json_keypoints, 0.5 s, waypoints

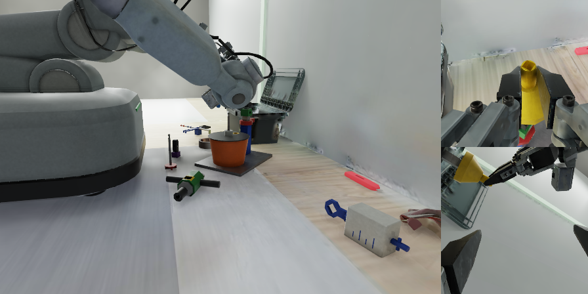R 358 -80 341, 34 93 14, -60 10 80, 83. L 426 78 301, 85 -20 -49, -22 -98 2, 14. Camera 107 -903 331, 21 94 -27, 98 -22 0
{"right": {"points": [316.8, -191.5, 324.1, 389.0, -85.4, 299.5, 327.4, -74.8, 381.8]}, "left": {"points": [323.9, 102.2, 360.1, 422.0, 61.6, 301.7, 429.3, 94.7, 300.9]}}

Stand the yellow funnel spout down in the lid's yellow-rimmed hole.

{"right": {"points": [317.0, -191.7, 324.2, 389.4, -85.7, 299.1, 327.3, -74.9, 382.3]}, "left": {"points": [319.2, 119.9, 383.4, 416.2, 64.8, 338.2, 420.5, 82.6, 330.2]}}
